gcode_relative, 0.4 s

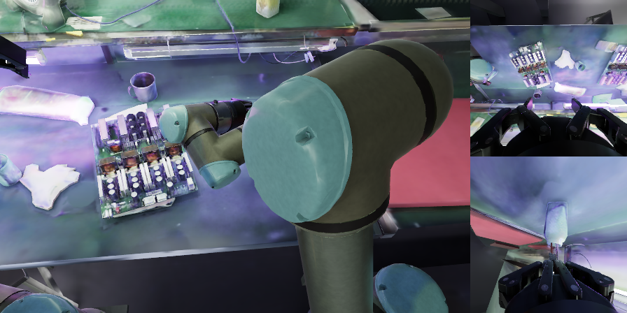R 519 -138 162, 53 -72 -44, 76 63 -12, 1. L 371 363 438, 50 -2 -87, 2 100 -1, 88. Camera -106 6 801, 59 -6 -80, -9 -100 1

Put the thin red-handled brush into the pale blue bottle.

T1 G91 G1 X-0.6 Y-1.4 Z-6.2 A0.0 B0.0 C0.0 S0.1
